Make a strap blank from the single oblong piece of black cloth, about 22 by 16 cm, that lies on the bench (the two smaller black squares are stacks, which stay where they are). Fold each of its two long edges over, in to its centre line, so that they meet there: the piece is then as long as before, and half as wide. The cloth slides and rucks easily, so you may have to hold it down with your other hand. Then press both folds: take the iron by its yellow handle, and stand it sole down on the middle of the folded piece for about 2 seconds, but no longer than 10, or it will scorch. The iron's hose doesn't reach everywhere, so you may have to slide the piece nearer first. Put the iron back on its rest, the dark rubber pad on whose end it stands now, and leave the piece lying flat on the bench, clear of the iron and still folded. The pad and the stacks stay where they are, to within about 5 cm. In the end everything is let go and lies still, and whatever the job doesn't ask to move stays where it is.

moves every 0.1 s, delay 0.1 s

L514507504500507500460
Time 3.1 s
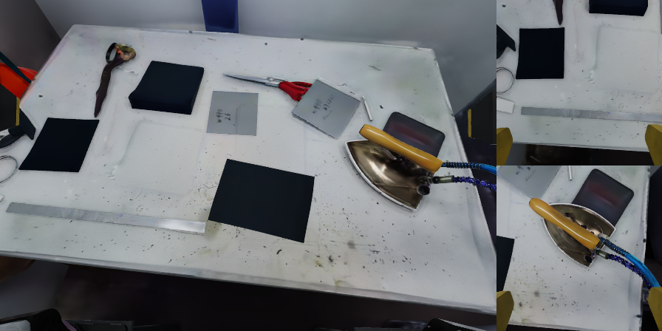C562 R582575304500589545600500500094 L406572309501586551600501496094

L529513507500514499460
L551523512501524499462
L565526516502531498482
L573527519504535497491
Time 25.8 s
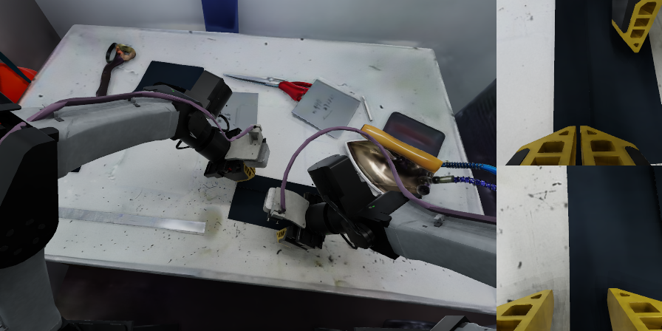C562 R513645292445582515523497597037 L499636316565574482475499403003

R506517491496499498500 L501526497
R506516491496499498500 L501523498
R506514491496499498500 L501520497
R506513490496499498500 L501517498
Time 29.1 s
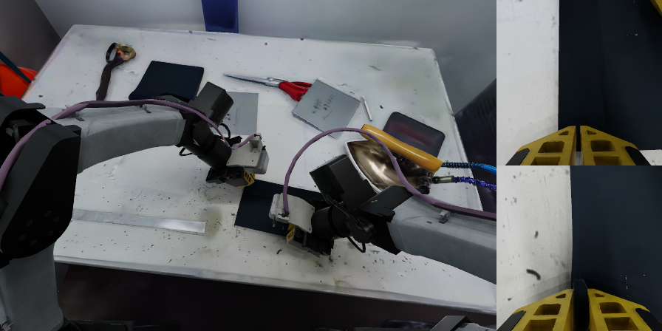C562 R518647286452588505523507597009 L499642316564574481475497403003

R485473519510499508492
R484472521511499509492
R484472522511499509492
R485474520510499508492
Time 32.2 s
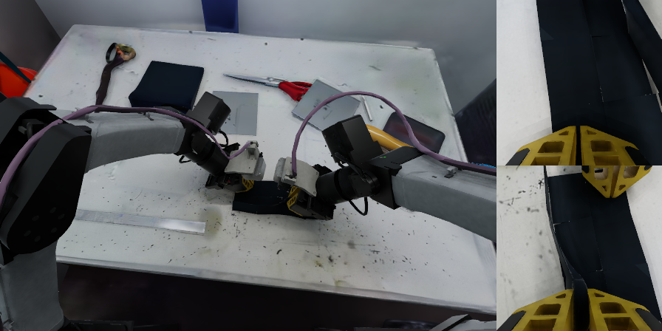C562 R517639303445583510523503597009 L498647314566573481474497403003

R502519504 L488474505
R504520501500500497517 L492475506
R506521497498500496517 L496475509504499499500
R507521493496500495514 L501476510505500497500
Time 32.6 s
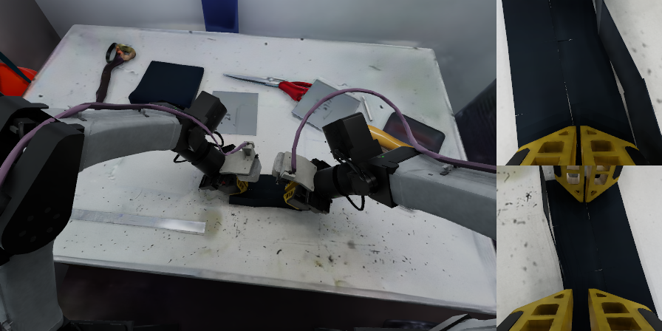C562 R516639307442580515522498597017 L495646313562575477474492404003

R508521490495500494500 L504477510505500497500
R509521488494501494500 L504477510505500497500
R509520487493501494500 L505477511505499496500
R509511486493500494500 L505476510505499496500
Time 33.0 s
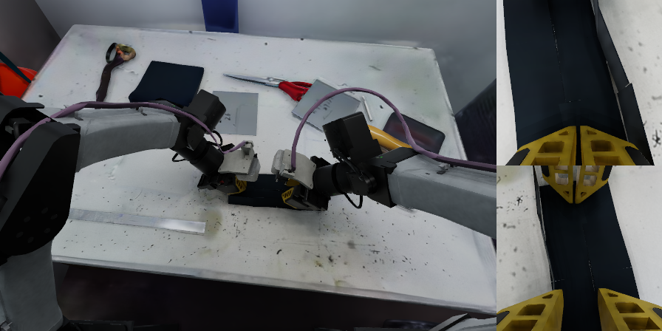C562 R515639309441579518522494597024 L494645313562575477474493404003

R508505484492500494500 L503480508504499497500
R509503484492500494500 L502488504
R508499484492500494500 L500494501
R508495486493500495500 L500497500
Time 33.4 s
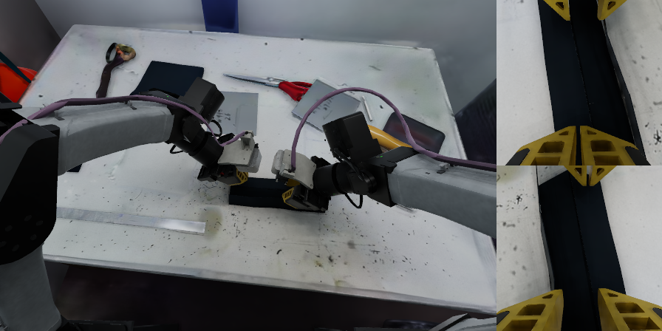C562 R516639309442580517522495597024 L495639315564574481474498403003

R507492487494500496500 L500496500
R505489490496500497500 L501495501
R504486493497500497500 L501494501
R502484496 L501493502
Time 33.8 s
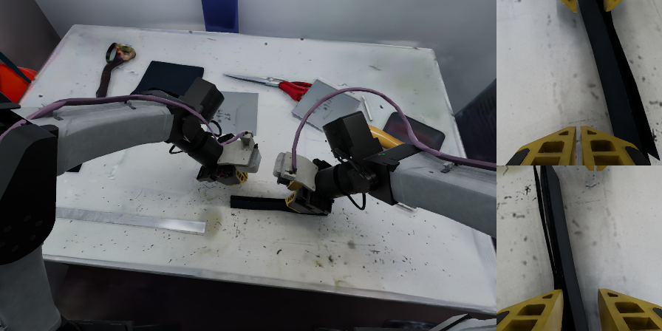C562 R517639306445582513522500597024 L495639315564574481474497403003

R501482499 L501494502
R500482501 L501495502
R498482502503500501500 L501497501
R497482504504500502500 L501497501
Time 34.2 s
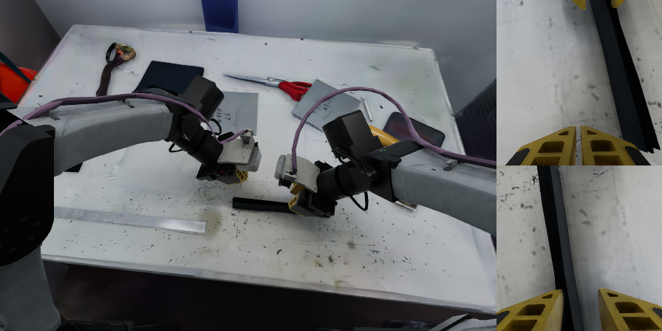C562 R519639304447585509523503597024 L495638315564574481474497403003

R496482505504500502500 L501497501
R496482505504500502500 L501497501
R496482506505500503500 L501498501
R495483506505500503500 L501499501
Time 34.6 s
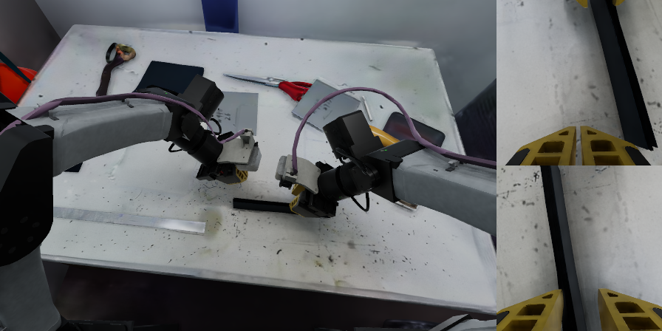C562 R519638303448585509523504597024 L495637315564574481474498403003

R495486506504500503500
R496492504
R498498502
hold
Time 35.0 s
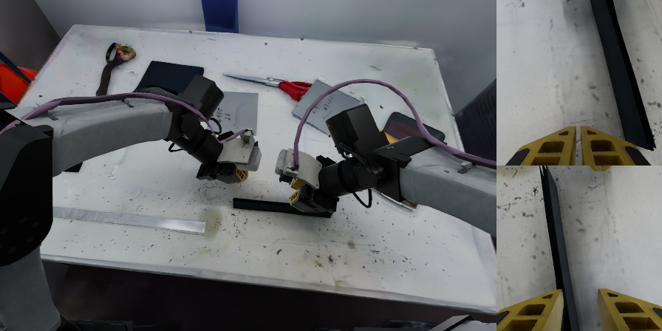C562 R518634305447584513523500597024 L495637315564574481474498403003

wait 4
R499502492503497500500
R499503485507495499500
R500503484507495499500
R502504486508494498500
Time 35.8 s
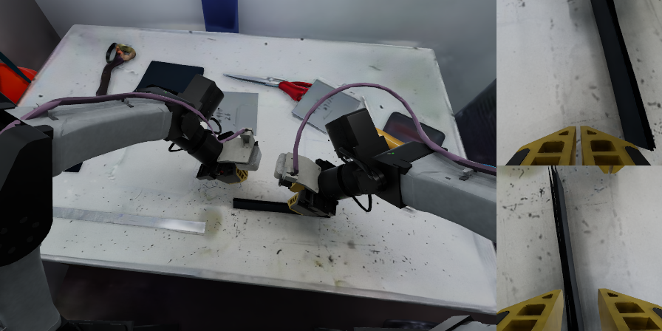C562 R518635302445583513520498598024 L495637315564574481474498403003

R503505492509495497500
R504508492509495497500
R504508492508495497500
R504506496507497497500
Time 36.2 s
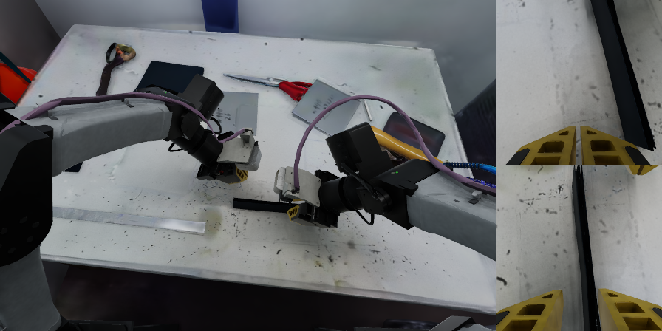C562 R517635298445582515515493599024 L495637315564574481474498403003

R504507498509496497500
R504509497510495496500
R504510496511494496500
R503507498509495496500
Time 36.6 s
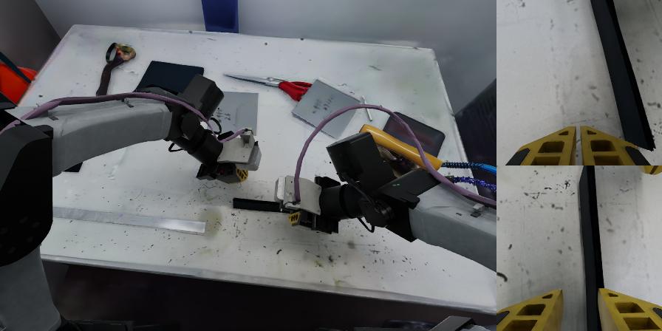C562 R517637296445581517511487599024 L495637315564574481474498403003

R503505501507497497500
R504503503505499498500
R504503502504499498500
R505504501503500497500
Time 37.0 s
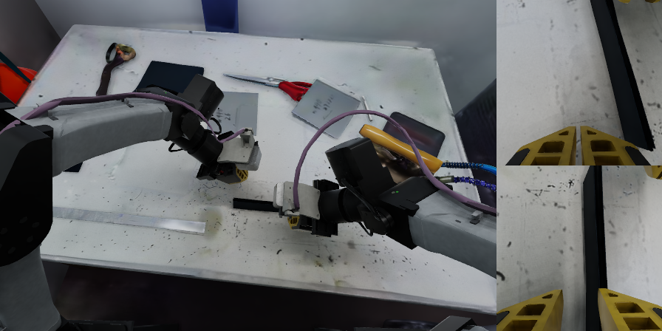C562 R517637296444581519508482598024 L495637315564574481474498403003

R505504500503500497500
R505504500
R503502500
hold
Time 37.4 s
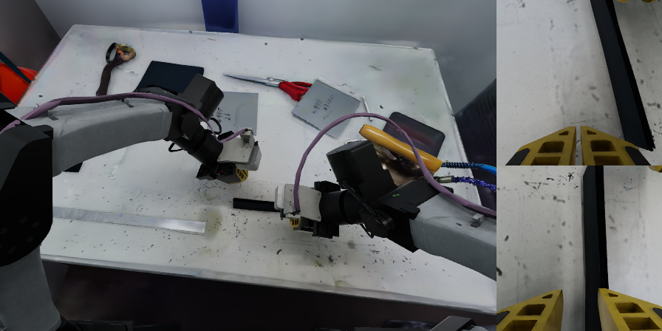C562 R518638296446582521508480598024 L495637315564574481474498403003

hold
hold
hold
hold
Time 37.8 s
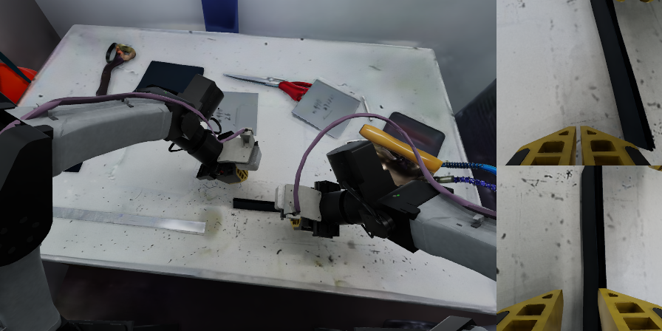C562 R518638296447582522507479597024 L495637315564574481474498403003

R500503499
R500505499
R499506500
R499506500
R499505500
R500506499
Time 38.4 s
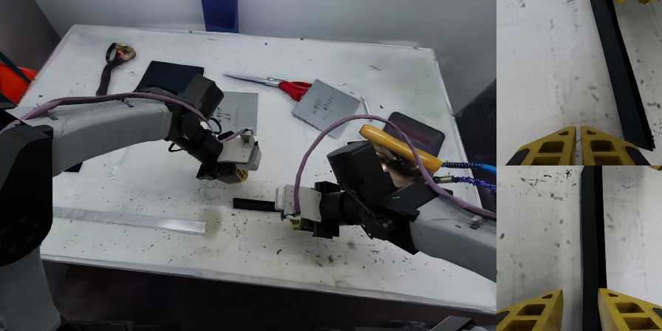C562 R518639297446581523508478597024 L495637315564574481474498403003

R500506499
R500505499
R500505499
R500505499
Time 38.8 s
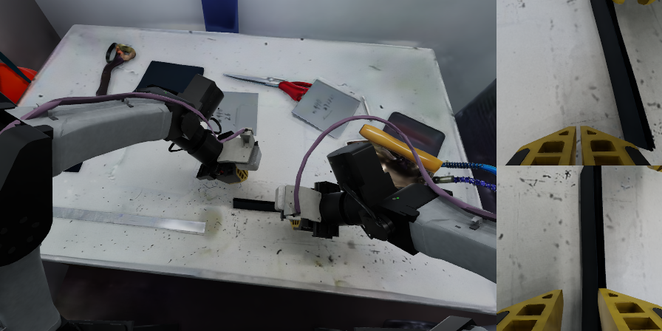C562 R518639297446581523508478597024 L495637315564574481474498403003

R500505499
R500504499
hold
R500502499
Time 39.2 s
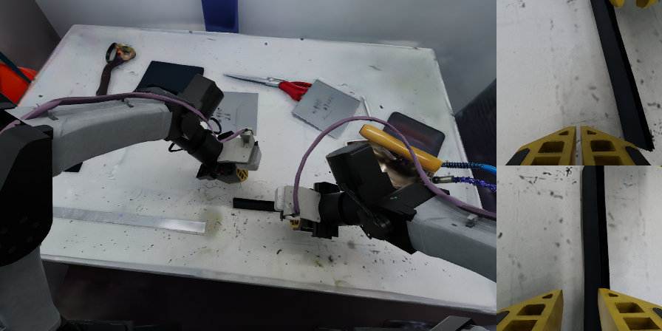C562 R518640297446581522507478597024 L495637315564574481474498403003

R500501498
R500501498
R500502498
R500501498
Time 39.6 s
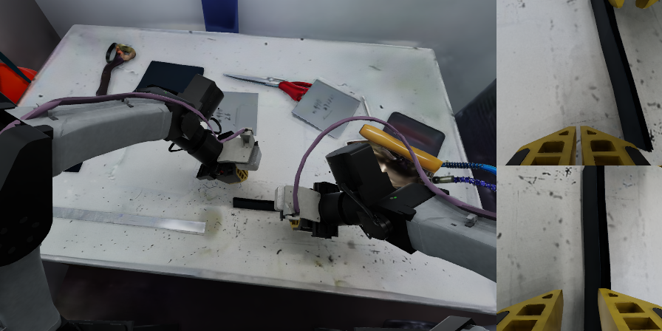C562 R518640297446581522507478597024 L495637315564574481474498403003

R500501498
hold
R500501498
hold
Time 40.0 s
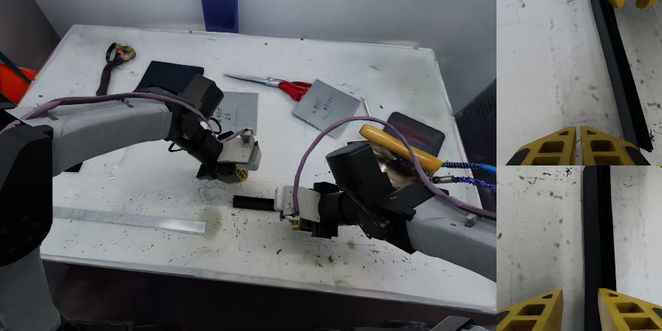C562 R518640297446581522507478597024 L495637315564574481474498403003

hold
hold
hold
hold
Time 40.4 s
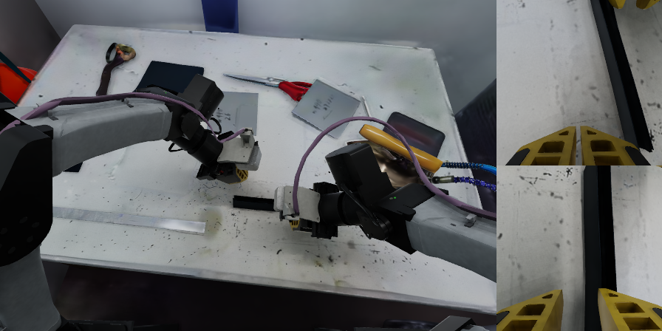C562 R518640297446581522507478597024 L495637315564574481474498403003

hold
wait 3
R501501499499500500476
R501501499499500500476
R502502498498500500490
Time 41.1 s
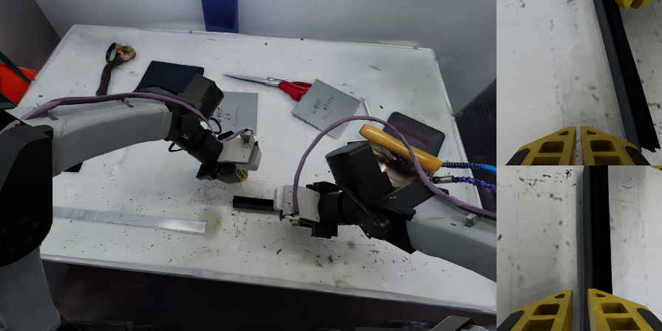C562 R518640297446581522507479597005 L495637315564574481474498403003

R502502500
R502501502
R502500504
R501497506503501500500
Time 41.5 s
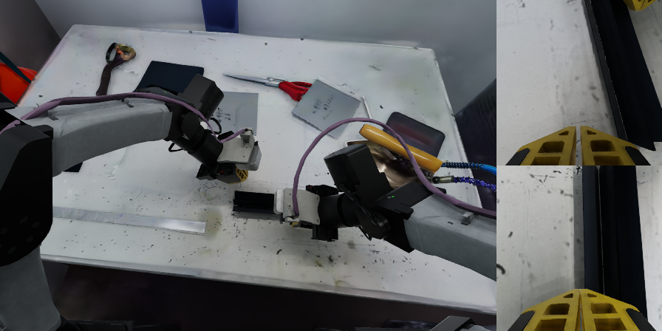C562 R518641295446582518506483598000 L495637315564574481474498403003

R499495506504501501500
R498495506504500502500
R498495505503500502500
R498495504503500502500
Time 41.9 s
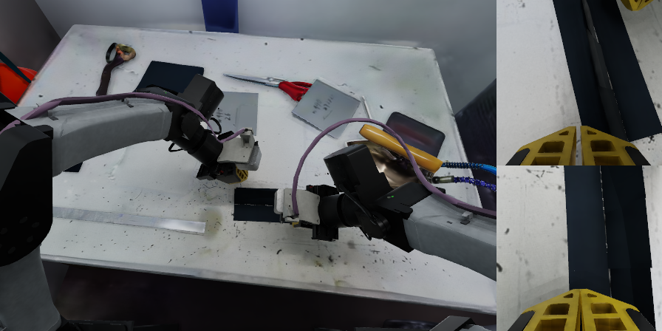C562 R519641295447583519507482598000 L495637315564574481474498403003

R498496502
R498496501
R499497501
R499498500
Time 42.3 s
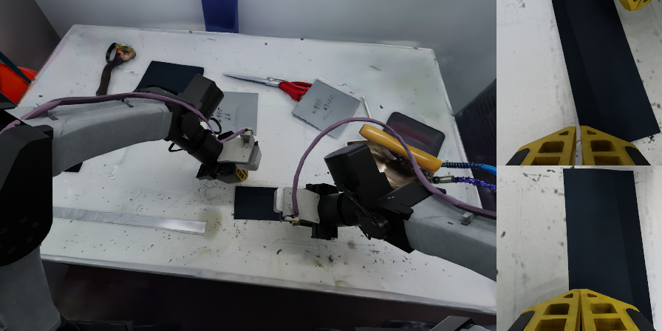C562 R518641296446582521507480598000 L495637315564574481474498403003

hold
hold
hold
R501503498494499500538 L492498502499499498500
R502506497488498501538 L484495503498498495500
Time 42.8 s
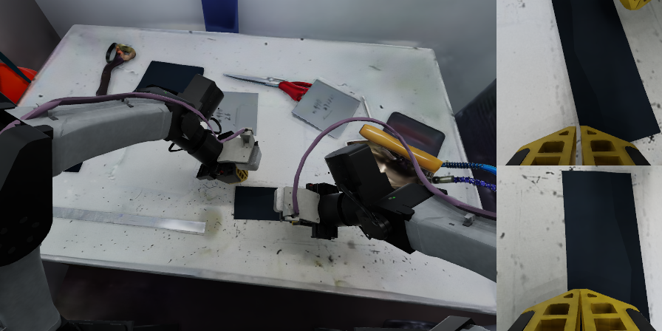C562 R518640296446582521507479598006 L495637315564574481474498403003

R503509496482497501525 L478494504498497493500
R502511495479495501500 L475493501498497492500
R501514492483495501500 L477490499499498491500
R500516490489495501500 L479486499500499490500
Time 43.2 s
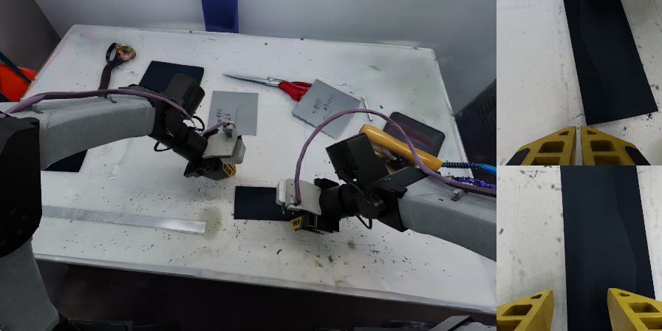C562 R519642297445583510507492599037 L488637317569570482480495402003

R499516489493496501500 L481486500500500490500
R499514492495497501500 L484489499500500490500
R499514494496498501500 L487491496500500492500
R499511495497498500500 L492493493500501494500
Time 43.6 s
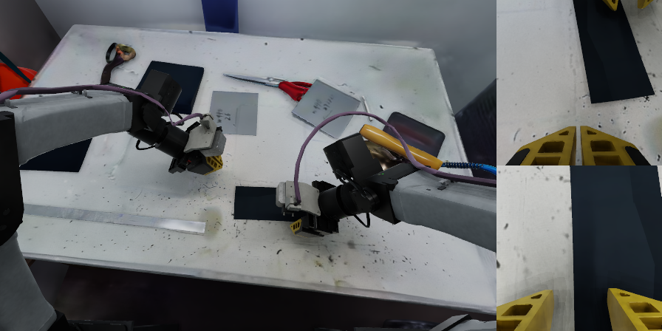C562 R519646296445583505505498600037 L481634320575564485483497402003

R500509496497498500500 L494492494500501495500
R500508496497498500500 L495492495500501495500
R500509495497498500500 L492493495500500495500
R500510495497499500500 L491494494499500496500
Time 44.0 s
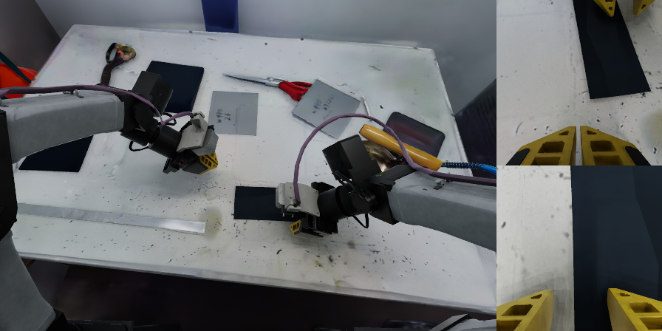C562 R519647296445583505505497600037 L479633320578561485483498401003

R500510495497499500500 L491494494499500496500
R500509495496499500500 L493494494499501496500
R500508495496499500500 L496495493499501497500
R500507495496499500500 L498496492
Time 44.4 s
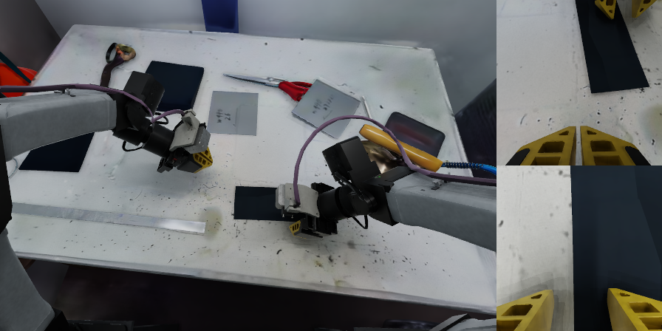C562 R519647296445583505505497600037 L476632321580559486484498401003

R500507495496499500500 L500497492
R500507495496499500500 L500497492
R500506496497499500500 L499497492
R501505496 L499497493
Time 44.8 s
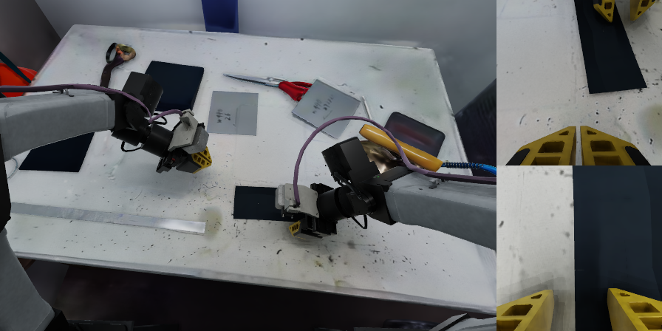C562 R519648296444582504504498600037 L476632320580558486484498401003

R502505496 L500498496
R503505497498500498500 L500499498
R503505497498500497500
R503505497498500497500
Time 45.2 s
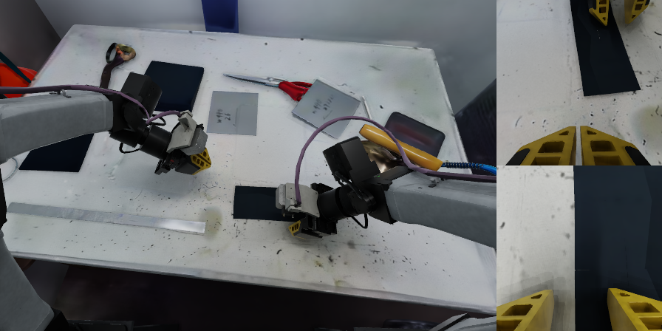C562 R519648296442582503504499600037 L476631319581557485483498401003

R503505497499500497500
R504504498499501497500
R504504498499501497500
R504505497499501497500
R503504498499501497500
R503504498499501497463
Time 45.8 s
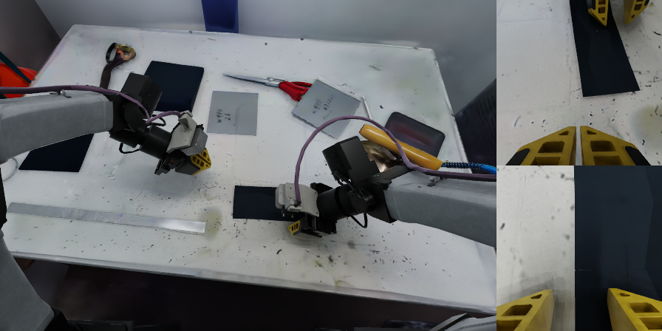C562 R519648296442581503503499600037 L476631319581557485483497401003

R503504498499500498463
R503504495498500498483
R502502495498500499492
R502502495498500499492
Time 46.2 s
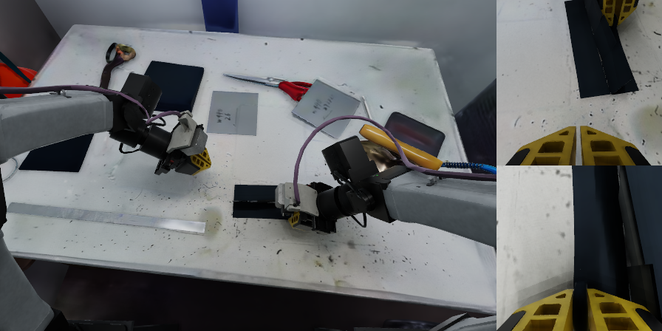C562 R519648297443582504504498600009 L476631319581557485483497401003

R502502495498500499492
R500495497
R499487498
R499482498
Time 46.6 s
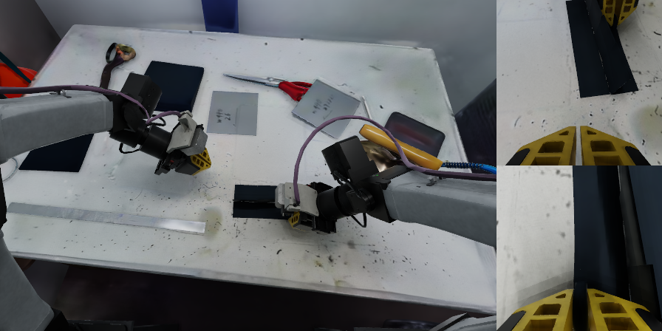C562 R519648296444583504504498600009 L476631319581557485483497401003

R498477499
R497470506
R495464515504500503492
R493455531506500506492
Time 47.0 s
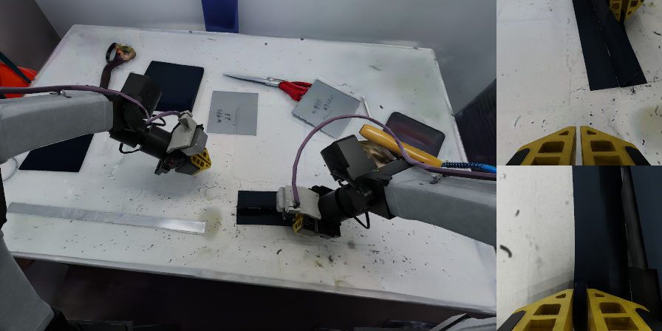C562 R521647292449586496504507600009 L476631319581557485483497401003

R491448543509500507492
R492446552509500508492
R494450553507499507492
R495457549505498507492
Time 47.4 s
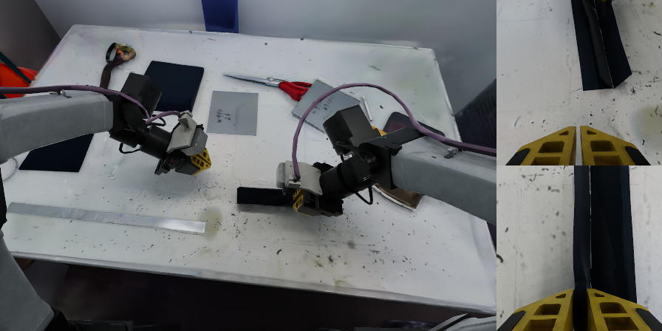C562 R521637303449586499505505600009 L476631319581557485483497401003

R495459546505497507492
R494458540505497507492
R493457537506497508492
R493459527506497508492
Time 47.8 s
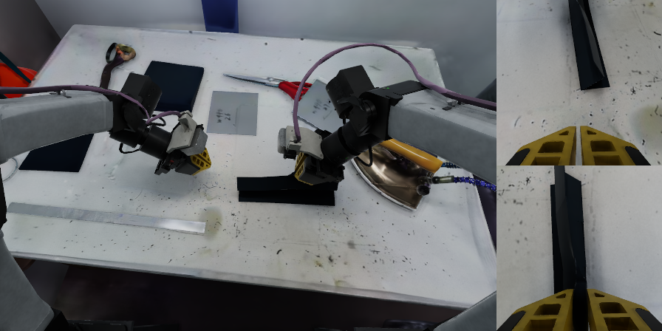C562 R521630316451587499506505600009 L476631319581557485483497401003

R493461519506498508492
R493466510505498508492
R491468507506498509492
R491472508507498509492
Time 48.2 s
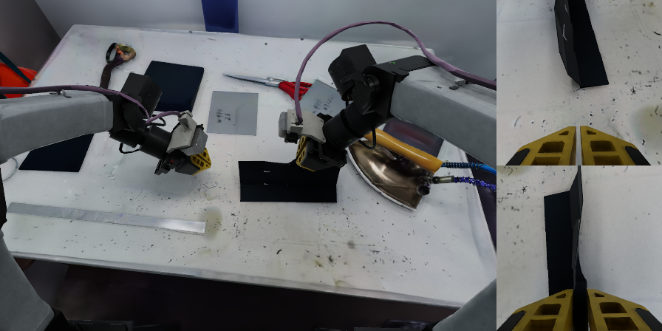C562 R522624319451587497505506600009 L476631319581557485483497401003

R491473511508499509492
R490473513509499509492
R490473514510499510492
R490473515510499510492
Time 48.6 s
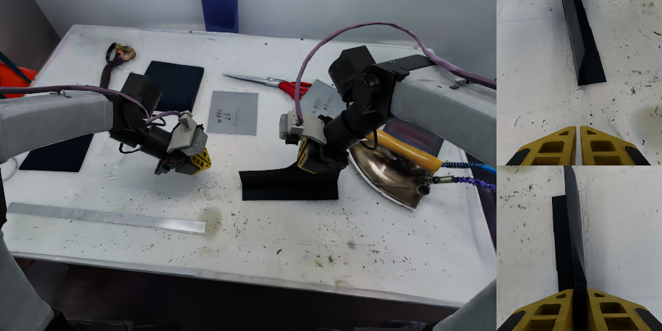C562 R522624317452587495505508600009 L476631319581557485483497401003

R490473515510499510492
R491474514510499509492
R493477512509499507492
R495484507506499504492
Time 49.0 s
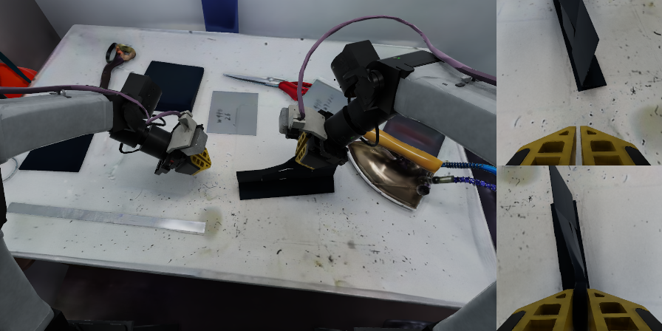C562 R520621319447585498504505600009 L476631319581557485483497401003

R497493504503499502492
hold
R501503500
R501503499
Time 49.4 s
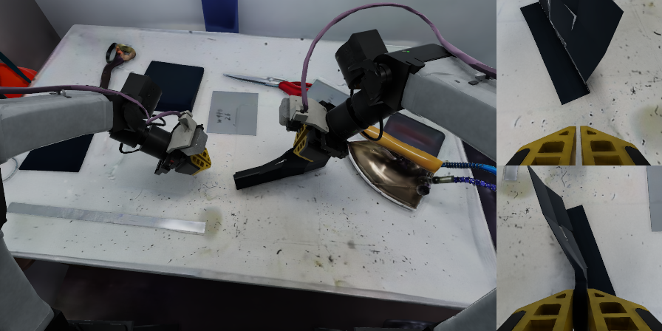C562 R519617321444583502503500600009 L476631319581557485483497401003

R501503499
R501503499
R501503499
R501503499
R501503499
R501503499
R501503499
R502503491499493499492
R504502484499486499492
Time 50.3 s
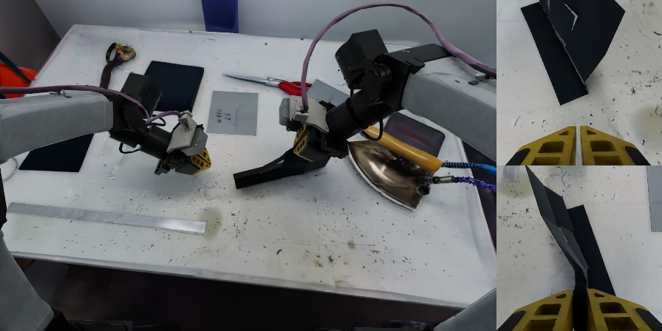C562 R519617321444583502502500600009 L476631319581557485483497401003

R505503472499482499492
R506504464499481500492
R505510457498487501492
R505513451498493501492
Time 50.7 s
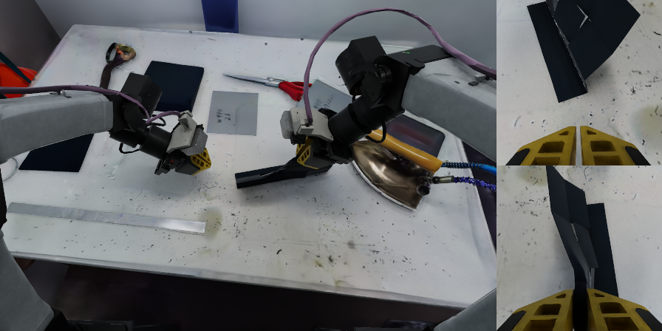C562 R521619315446584494488500599009 L476631319581557485483497401003

R502514455500501502492
R498515464503506502492
R493520473503511502492 L514500499501500504500
R491524481503515502492 L528500497501500509500
